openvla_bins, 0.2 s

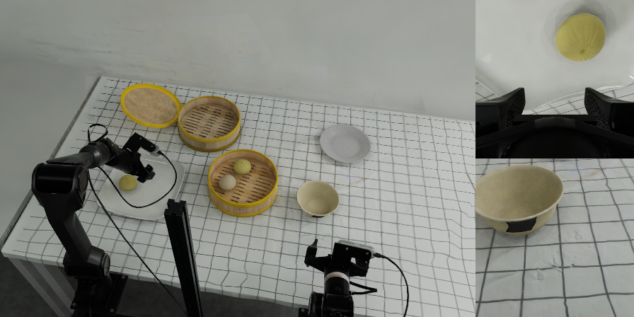R 254 231 1130, 19 -40 90, 98 17 -13, 100. L -295 31 1352, 27 23 94, -79 -50 35, 72. Camera 1137, 0 -64 -77

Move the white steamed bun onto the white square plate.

128 128 128 128 128 128 255 172 125 124 122 155 161 185
